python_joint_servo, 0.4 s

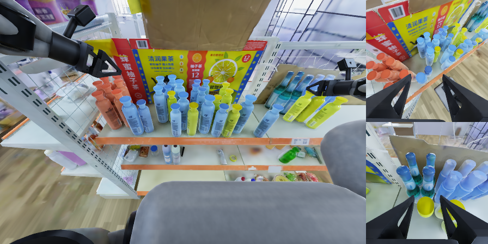R joints -11 60 28 -87 38 44 -39, 583 -579 199, 86 6 -51, 7 -100 0, 56. L joints -96 98 -74 -116 79 36 -32, 440 288 344, 63 -44 -64, -57 -82 0, 69. Torso joints 704. Base. Camera 66 60 494, 69 0 -72, 1 -100 0
right.servo_j([-0.188, 1.049, 0.496, -1.517, 0.655, 0.776, -0.683])
right.gripper.move(0.056)
left.servo_j([-1.667, 1.708, -1.291, -2.024, 1.382, 0.625, -0.557])
left.gripper.move(0.069)
torso.move(0.704)
base.move(0.000, 0.000, 0.000)

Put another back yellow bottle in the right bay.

right.servo_j([-0.267, 1.136, 0.413, -1.558, 0.682, 0.735, -0.932])
right.gripper.move(0.057)
left.gripper.move(0.070)
